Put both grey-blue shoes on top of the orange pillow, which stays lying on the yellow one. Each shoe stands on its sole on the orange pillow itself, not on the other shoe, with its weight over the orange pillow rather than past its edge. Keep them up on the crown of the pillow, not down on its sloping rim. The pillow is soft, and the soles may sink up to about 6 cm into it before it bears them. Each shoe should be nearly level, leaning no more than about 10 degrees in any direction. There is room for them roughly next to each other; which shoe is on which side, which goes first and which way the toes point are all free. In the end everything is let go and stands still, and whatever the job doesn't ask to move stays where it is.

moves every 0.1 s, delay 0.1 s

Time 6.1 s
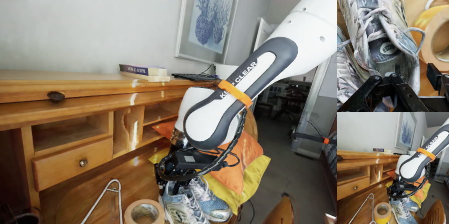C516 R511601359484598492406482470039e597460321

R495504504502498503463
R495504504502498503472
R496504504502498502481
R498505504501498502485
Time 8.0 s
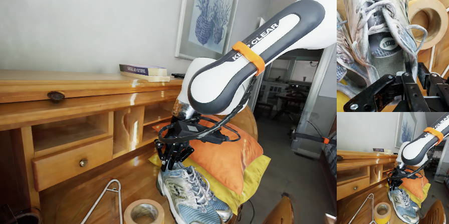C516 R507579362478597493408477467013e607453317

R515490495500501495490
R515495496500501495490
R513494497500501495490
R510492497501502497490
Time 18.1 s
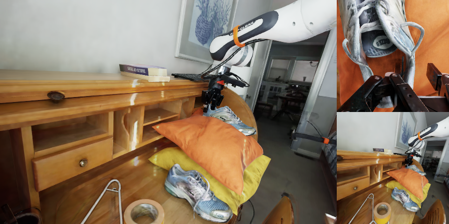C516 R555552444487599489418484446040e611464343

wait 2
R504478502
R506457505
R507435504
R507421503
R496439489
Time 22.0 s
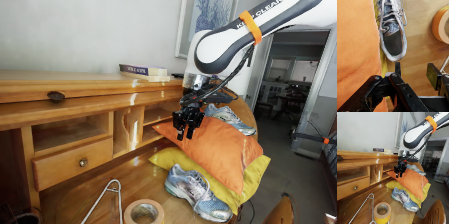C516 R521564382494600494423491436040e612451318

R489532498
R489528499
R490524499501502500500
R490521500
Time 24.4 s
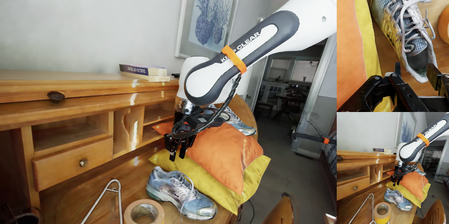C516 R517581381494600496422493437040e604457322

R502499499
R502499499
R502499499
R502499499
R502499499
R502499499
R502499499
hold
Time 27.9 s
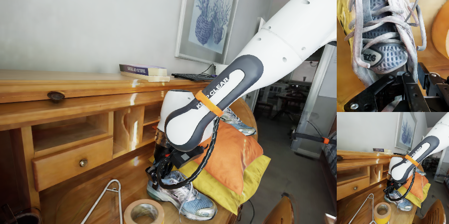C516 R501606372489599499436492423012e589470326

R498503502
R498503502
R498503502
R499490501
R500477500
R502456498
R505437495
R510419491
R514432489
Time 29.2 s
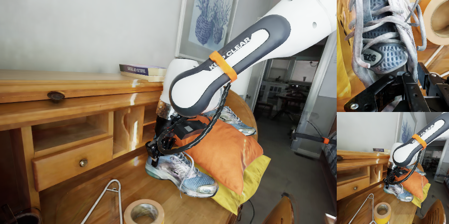C516 R499582372486599500438491422012e597460321

R517490491500502496490
R515492493500502497490
R514490494500502497490
R512489495
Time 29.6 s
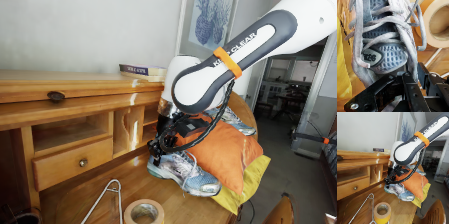C516 R501581371487599500438492422012e599459320

R509489496
R505492497
R503497499
hold
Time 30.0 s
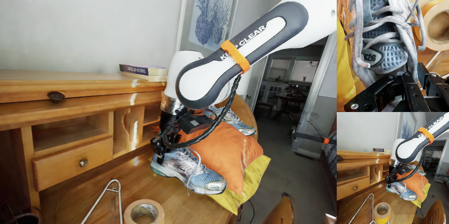C516 R503578370489599500437493423012e601457319

R499504501
R498504502
R496503502
R496502502
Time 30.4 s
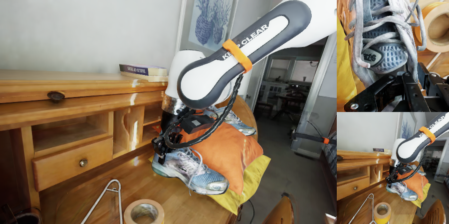C516 R504578369489599500436493423012e602456318

R496502502
R496502502
R496502502
R496502502
R496502502
R496501502
R496500502
R497500501
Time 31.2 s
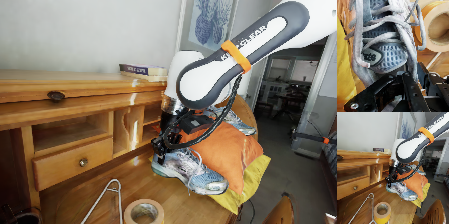C516 R504579370489599500436493423012e601457319

hold
hold
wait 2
R500479500500501500490
R501457499500502500490
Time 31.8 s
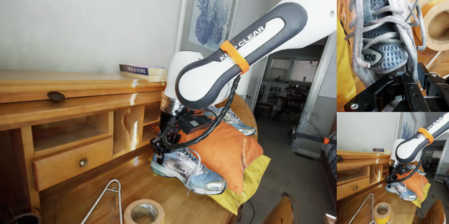C516 R503578370489599500437493423012e601457319

R502435499499504500490
R507418497499505499490
R514411502498506498490
R519411507498507498490
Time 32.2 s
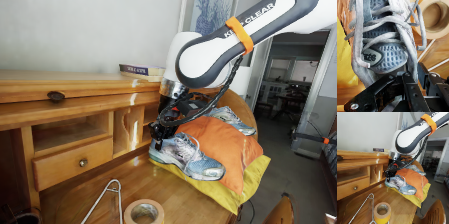C516 R501560372487599501435492425012e606453317

R529424521498509498490
R536436534498509498490
R539459540497509498490
R539476541497508497490
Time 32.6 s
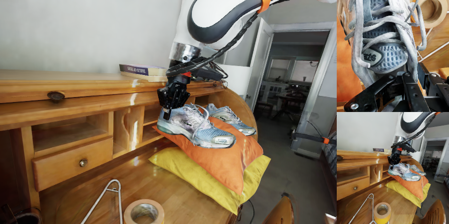C516 R506541379487599501430491429012e613450314

R536488539497506498490
R526494525497503498490
R524496524497502499490
R523496525496502499490
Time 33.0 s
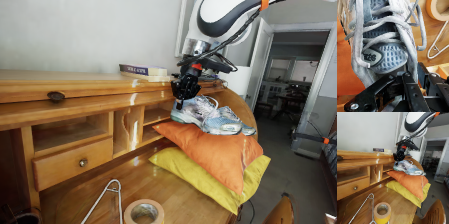C516 R517537393488599502424492435012e616449316

R526497530496502499490
R521497525496501500490
R521500527495502500490
R520502528495502500490
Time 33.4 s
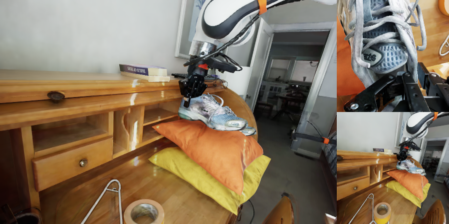C516 R524536401489599503422493438012e617449318

R521503531495503501490
R516503525495502501490
R514514521495501501490
R511523516495501501490
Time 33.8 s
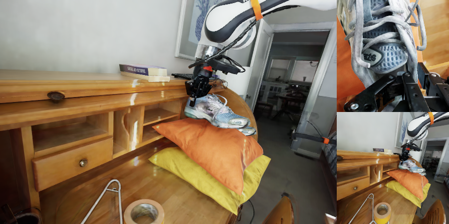C516 R530538411490599503420493441012e616451321

R509529514495501501490
R506527513496500502490
R502526509497500503490
R499522504498500503490
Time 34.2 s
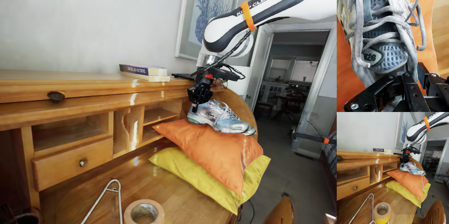C516 R534545415491600500419493442012e614452324

R497519500498500503490
R498516497498499503490
R498514496498499503490
R499512495498499503490
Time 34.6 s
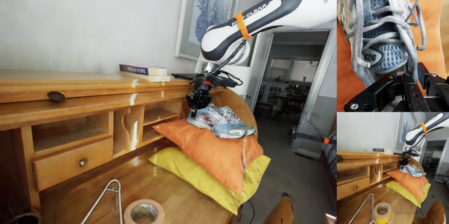C516 R534551417492600500419493442012e612454326

R499511495498500503490
R499511495497500503490
R498511495497500504490
R498508495498499504490
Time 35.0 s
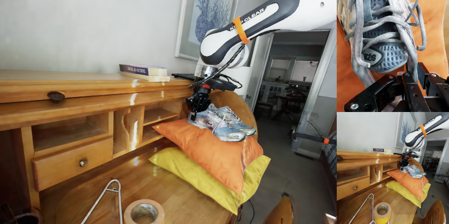C516 R534554417492600500419494442012e611455327

R499506495498499503490
R499505495498499503490
R499504495498499503490
R499504495498499503490
R499504495498500503490
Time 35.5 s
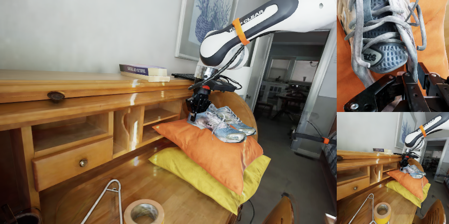C516 R534555417491600500419493442012e611455327

R499504495498500503490
R499503495
R499502495
R499501495
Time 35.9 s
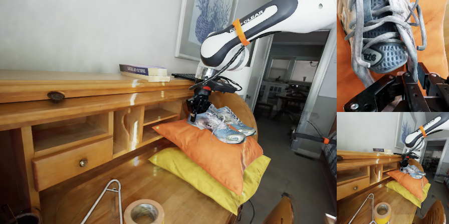C516 R534555417489599499419491442012e611455327

R499501495499500500528
R499502495499500500528
R499501495499500500527
R501500499500500500519
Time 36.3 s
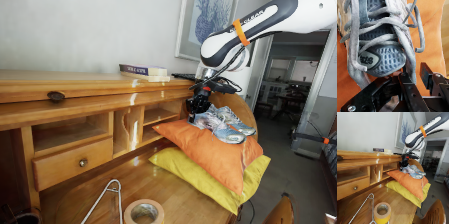C516 R533556416488599498419489442025e612455327

R503497503501500499510
R503496505
R503496505
R503496505
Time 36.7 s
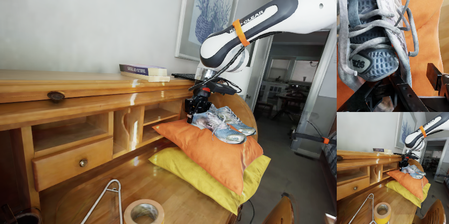C516 R533556415488599498420489442040e612454327

R503497504
R503499504
R502500503
R502501502
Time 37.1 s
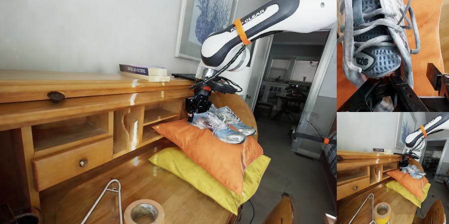C516 R534556416488599498419489442040e612454326

hold
R502481501
R504462501
R507441500
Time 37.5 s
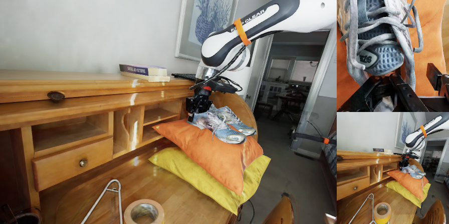C516 R534553417489599500420491441040e613453326

R510428497
R519426493498501500521
R527429489498502500521
R535436486498502499540
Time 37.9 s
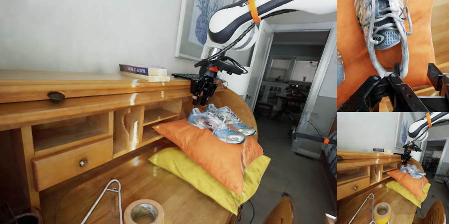C516 R537535417488599500420490440047e618451323

R539442484498502499533
R528461486498502499525
R516479489498501499516
R506495492498501499507
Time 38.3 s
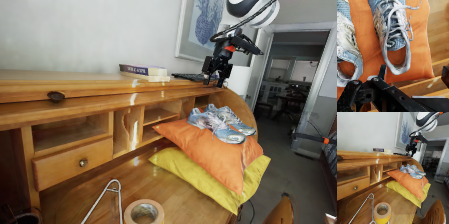C516 R547517414488599500420490441081e625447317

R501505494
R500507496
R500506496
R499504497
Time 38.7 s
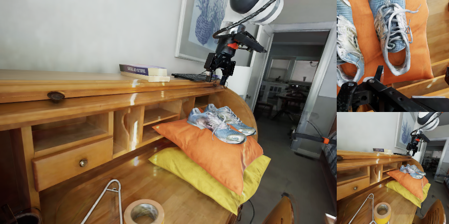C516 R548516413488599499420490441085e627446316

R498503498
R498501499
R498500500
hold
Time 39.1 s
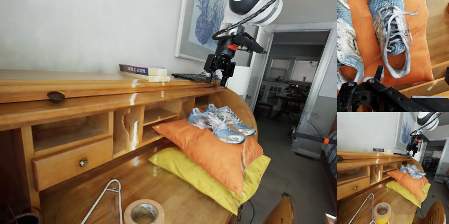C516 R548517413489599498419490442085e626447317

hold
hold
hold
hold
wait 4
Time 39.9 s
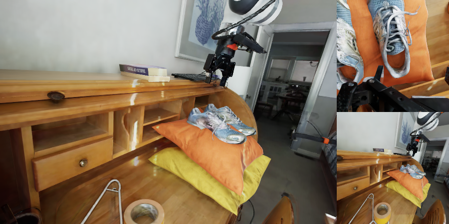C516 R548517413488599498419490442085e626447317

hold
hold
hold
hold
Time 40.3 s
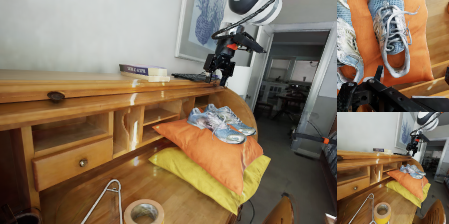C516 R548517413489599498419490442085e626447317

hold
hold
hold
hold
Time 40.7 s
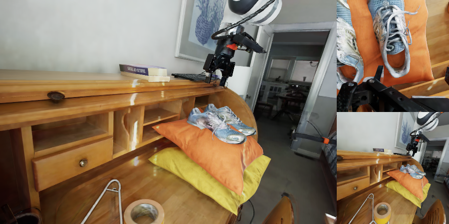C516 R547517413489599498419490442085e626447317

done
